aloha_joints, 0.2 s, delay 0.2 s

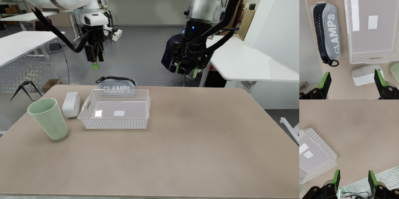R joints 2 3 24 -99 8 97 61, 478 -123 245, -15 10 -98, -55 -83 0, 56. L joints -13 14 -3 -89 0 103 76, 611 237 208, -3 -2 -100, -100 -2 4, 82. Camera 21 9 484, 78 -1 -62, 1 -100 2
[-0.218, 0.250, -0.050, -1.553, 0.001, 1.790, 1.319, 0.99, 0.037, 0.057, 0.427, -1.735, 0.147, 1.696, 1.065, 0.68]

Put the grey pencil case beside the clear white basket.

done
